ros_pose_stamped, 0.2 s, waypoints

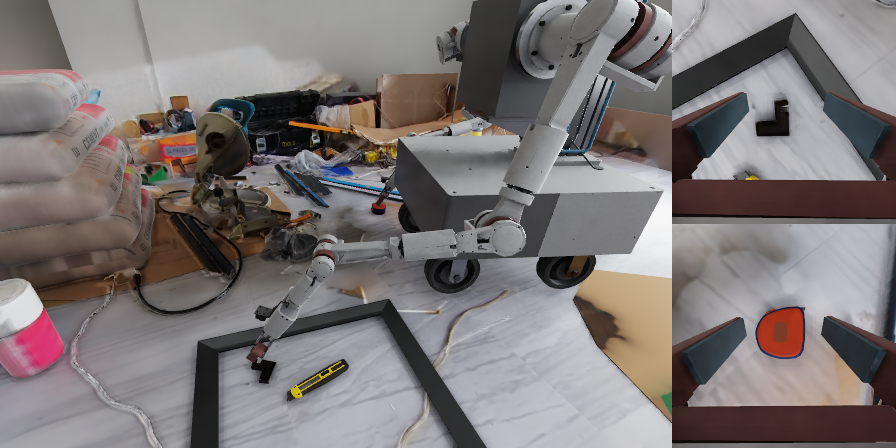R 254 -422 58, 47 -16 -87, -32 -95 0, 78. L 705 416 73, 51 -16 -84, -30 -95 0, 78. Camera 551 992 733, -6 -87 -49, -100 6 0
right_pose: {position: {x: 0.2540, y: -0.4225, z: 0.0584}, orientation: {x: 0.953, y: -0.158, z: 0.254, w: 0.044}}
right_gripper: {position: 0.0782}
left_pose: {position: {x: 0.7046, y: 0.4156, z: 0.0734}, orientation: {x: 0.949, y: -0.145, z: 0.276, w: 0.040}}
left_gripper: {position: 0.0778}

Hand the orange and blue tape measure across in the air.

right_pose: {position: {x: 0.2520, y: -0.4198, z: 0.0452}, orientation: {x: 0.953, y: -0.160, z: 0.254, w: 0.043}}
left_pose: {position: {x: 0.7032, y: 0.4167, z: 0.0700}, orientation: {x: 0.950, y: -0.145, z: 0.273, w: 0.040}}
left_gripper: {position: 0.0781}
